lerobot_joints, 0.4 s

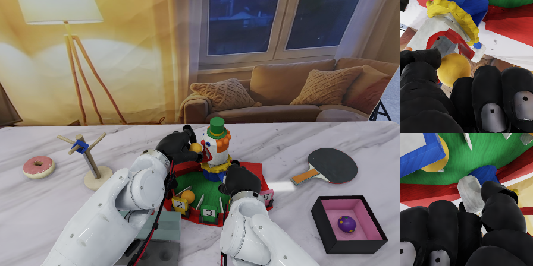R joints -85 -75 53 -93 -46 42 -7, 508 -82 93, 46 45 -77, -70 71 -1, 27, tips -56 -110 191, -44 -147 200, -50 -116 104, -25 -109 113, -14 -106 107. L joints 73 -76 -58 -85 41 16 -6, 571 10 162, 33 -80 -50, 93 38 0, 34, tips -24 114 210, -10 148 210, -23 116 122, -2 109 119, 11 106 111. Camera 82 -8 695, 72 1 -69, 0 -100 -1
{"right_j1.pos": -85.4, "right_j2.pos": -74.9, "right_j3.pos": 52.7, "right_j4.pos": -93.2, "right_j5.pos": -46.1, "right_j6.pos": 42.5, "right_j7.pos": -7.1, "right_grip.pos": 28, "right_thumb_x.pos": -56.4, "right_thumb_y.pos": -110.4, "right_thumb_z.pos": 190.9, "right_index_x.pos": -44.3, "right_index_y.pos": -146.6, "right_index_z.pos": 199.9, "right_middle_x.pos": -49.8, "right_middle_y.pos": -115.8, "right_middle_z.pos": 103.5, "right_ring_x.pos": -25.5, "right_ring_y.pos": -108.7, "right_ring_z.pos": 112.8, "right_little_x.pos": -14.1, "right_little_y.pos": -106.3, "right_little_z.pos": 107.4, "left_j1.pos": 72.8, "left_j2.pos": -76.1, "left_j3.pos": -58.3, "left_j4.pos": -85.0, "left_j5.pos": 40.7, "left_j6.pos": 15.7, "left_j7.pos": -6.4, "left_grip.pos": 36, "left_thumb_x.pos": -23.7, "left_thumb_y.pos": 114.1, "left_thumb_z.pos": 210.2, "left_index_x.pos": -10.3, "left_index_y.pos": 148.4, "left_index_z.pos": 210.1, "left_middle_x.pos": -23.3, "left_middle_y.pos": 116.3, "left_middle_z.pos": 121.7, "left_ring_x.pos": -2.4, "left_ring_y.pos": 109.3, "left_ring_z.pos": 119.1, "left_little_x.pos": 11.3, "left_little_y.pos": 106.0, "left_little_z.pos": 111.3}

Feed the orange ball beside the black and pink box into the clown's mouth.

{"right_j1.pos": -85.4, "right_j2.pos": -74.9, "right_j3.pos": 52.7, "right_j4.pos": -93.2, "right_j5.pos": -46.1, "right_j6.pos": 42.4, "right_j7.pos": -7.0, "right_grip.pos": 28, "right_thumb_x.pos": -56.4, "right_thumb_y.pos": -110.2, "right_thumb_z.pos": 190.9, "right_index_x.pos": -44.3, "right_index_y.pos": -146.6, "right_index_z.pos": 199.9, "right_middle_x.pos": -49.8, "right_middle_y.pos": -115.8, "right_middle_z.pos": 103.5, "right_ring_x.pos": -25.5, "right_ring_y.pos": -108.7, "right_ring_z.pos": 112.8, "right_little_x.pos": -14.1, "right_little_y.pos": -106.3, "right_little_z.pos": 107.3, "left_j1.pos": 71.6, "left_j2.pos": -77.5, "left_j3.pos": -57.7, "left_j4.pos": -82.6, "left_j5.pos": 41.0, "left_j6.pos": 15.4, "left_j7.pos": -5.7, "left_grip.pos": 27, "left_thumb_x.pos": -23.7, "left_thumb_y.pos": 114.1, "left_thumb_z.pos": 210.3, "left_index_x.pos": -10.3, "left_index_y.pos": 148.5, "left_index_z.pos": 210.1, "left_middle_x.pos": -23.3, "left_middle_y.pos": 116.3, "left_middle_z.pos": 121.7, "left_ring_x.pos": -2.4, "left_ring_y.pos": 109.3, "left_ring_z.pos": 119.1, "left_little_x.pos": 11.2, "left_little_y.pos": 106.0, "left_little_z.pos": 111.2}
